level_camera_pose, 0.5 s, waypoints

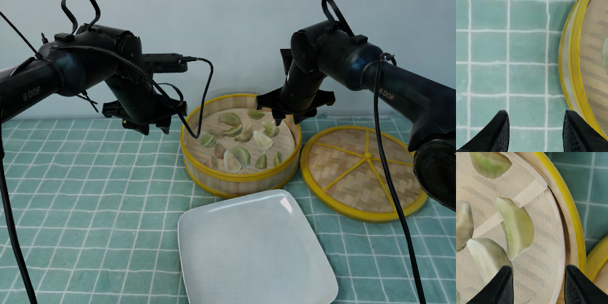R 107 433 505, -6 93 36, 100 3 8, 31. L -150 410 460, 2 93 36, 100 -1 -3, 32. Camera 538, -2 72 69, 100 3 0
R527608376494593536600503508031 L462603365502593536600499497032

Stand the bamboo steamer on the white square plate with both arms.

R535607376500594534600500499031 L469605373502593536600499498031
